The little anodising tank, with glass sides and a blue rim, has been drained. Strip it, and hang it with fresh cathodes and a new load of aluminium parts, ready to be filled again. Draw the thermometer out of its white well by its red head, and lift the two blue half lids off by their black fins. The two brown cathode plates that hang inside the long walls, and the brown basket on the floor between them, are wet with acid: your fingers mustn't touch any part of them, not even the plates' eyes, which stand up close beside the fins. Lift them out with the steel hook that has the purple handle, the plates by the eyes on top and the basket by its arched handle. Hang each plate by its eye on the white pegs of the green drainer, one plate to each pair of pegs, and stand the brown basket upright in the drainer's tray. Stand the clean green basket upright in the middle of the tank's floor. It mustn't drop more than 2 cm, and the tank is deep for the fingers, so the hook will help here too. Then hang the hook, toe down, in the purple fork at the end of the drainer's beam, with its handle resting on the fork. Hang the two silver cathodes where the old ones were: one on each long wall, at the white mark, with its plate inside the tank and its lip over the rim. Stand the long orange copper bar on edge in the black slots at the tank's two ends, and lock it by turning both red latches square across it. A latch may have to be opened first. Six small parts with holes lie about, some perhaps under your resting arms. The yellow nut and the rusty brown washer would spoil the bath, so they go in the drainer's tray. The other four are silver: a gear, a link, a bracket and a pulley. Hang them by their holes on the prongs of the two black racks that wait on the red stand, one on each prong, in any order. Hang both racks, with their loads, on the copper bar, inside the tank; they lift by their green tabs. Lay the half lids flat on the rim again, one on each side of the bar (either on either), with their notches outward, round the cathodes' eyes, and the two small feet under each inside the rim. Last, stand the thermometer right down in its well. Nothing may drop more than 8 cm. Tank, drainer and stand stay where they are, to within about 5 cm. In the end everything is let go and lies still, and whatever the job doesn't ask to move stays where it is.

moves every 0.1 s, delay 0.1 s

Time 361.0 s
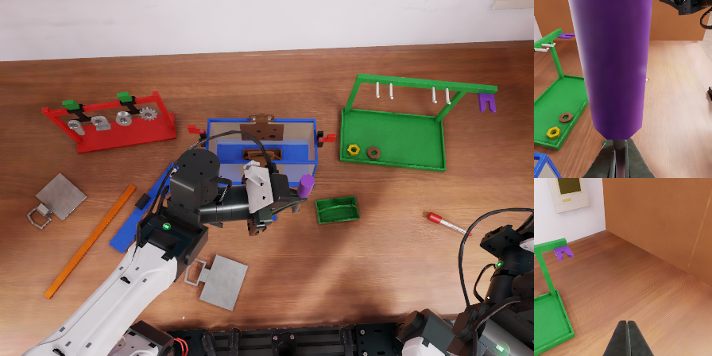C569 R612635293558523578580500440000 L518639298596523516517501401006

R501493500 L499497498
R501493500 L499498498
R501493500 L499498498
R502493499 L499498497
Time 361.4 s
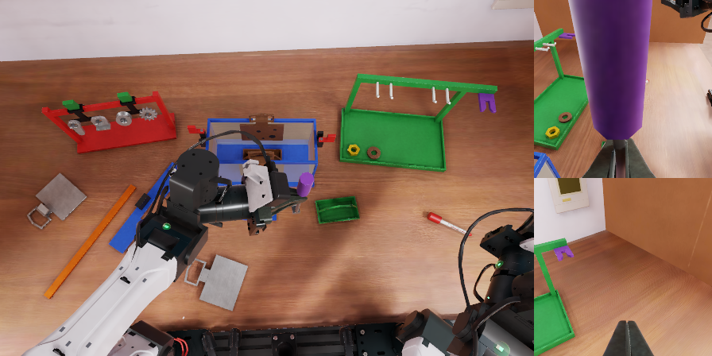C569 R612635293558522578580500440000 L518639299596523517517499402006

R502493499 L499498497
R501494499 L499498498
R501494500 L499498498
R501494500 L499498498
R501494499 L499498497
R502494499 L499498497
R502494499 L499498497
R501494499 L499497498
R501494500 L499497498
R493491503500496499514 L499497498
R485488507499491498507 L499497498
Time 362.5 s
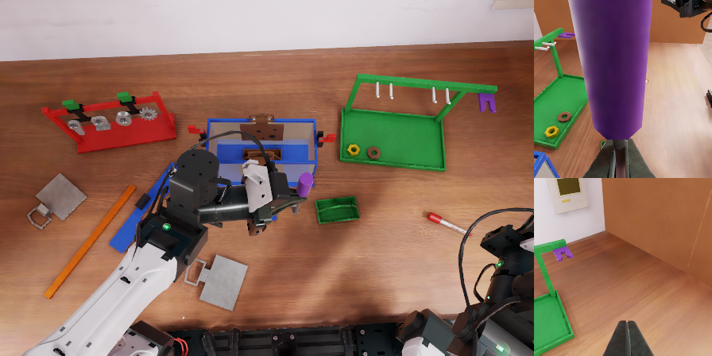C569 R612635292558523578580500440003 L518639299596523517517499402006

R473480511498485498506 L499497498
R463473516499479498500 L499498498
R472475513500483497500 L499497498
R471477513500482497506 L499497498
